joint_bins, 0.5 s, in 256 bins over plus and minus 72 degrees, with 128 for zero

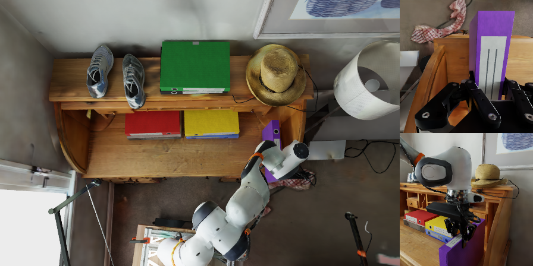R joints -32 25 -10 -100 6 125 -51, 499 -427 382, 0 0 -100, -11 99 0, 39. Camera 261 -41 1794, 24 3 -97, 10 -99 0

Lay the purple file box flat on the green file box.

128 128 128 128 128 128 129 161
